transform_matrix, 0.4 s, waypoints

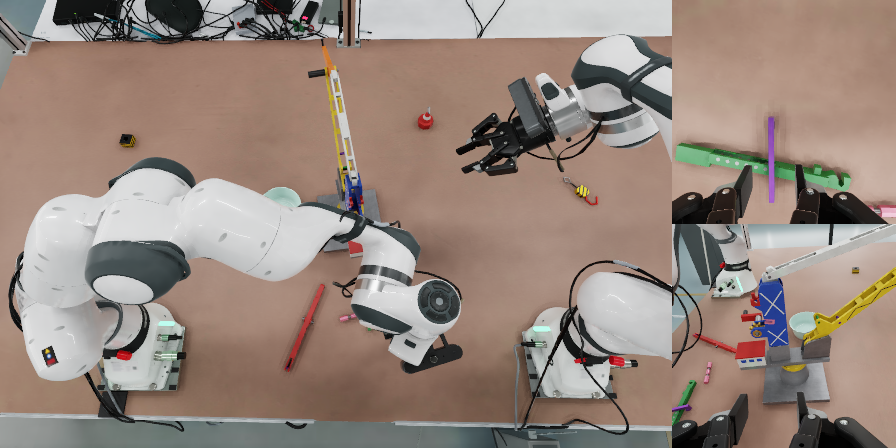R 335 -243 304, -14 80 -58, 99 13 -6, 45. L 7 -135 77, 0 0 -100, -30 95 0, 39. Camera -124 9 1060, 38 3 -93, 2 -100 -3
right matrix: -0.033 0.989 -0.142 0.335 0.578 0.135 0.805 -0.243 0.815 -0.056 -0.577 0.304; gripper: 0.045
left matrix: -0.955 -0.297 0.000 0.007 -0.297 0.955 0.000 -0.135 0.000 0.000 -1.000 0.077; gripper: 0.039

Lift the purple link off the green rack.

right matrix: -0.032 0.990 -0.140 0.336 0.578 0.133 0.805 -0.243 0.815 -0.055 -0.577 0.304; gripper: 0.046
left matrix: -0.955 -0.297 -0.001 -0.012 -0.297 0.955 0.001 -0.147 0.001 0.002 -1.000 0.066; gripper: 0.030
